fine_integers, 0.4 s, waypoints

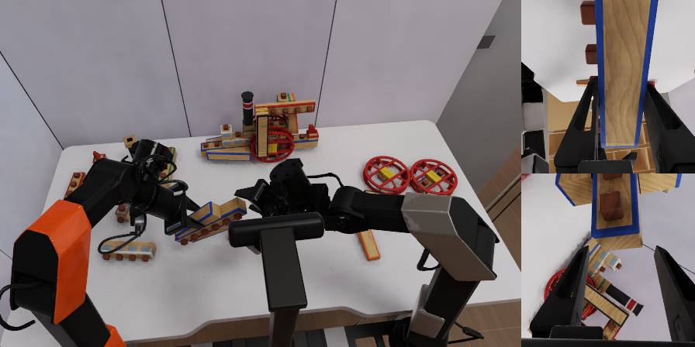R 268 28 182, 56 63 -54, 17 55 82, 51. L 259 133 142, 10 -57 -81, 99 4 9, 31. Camera -175 45 830, 62 -7 -78, -11 -99 0
26777,2759,18178,5833,23535,11671,5113,25852,13264,14190,18202,18443,-4819,3134

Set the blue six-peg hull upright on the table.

23731,2937,17726,2338,23100,12119,5124,25834,13333,14202,18160,18429,-4846,0
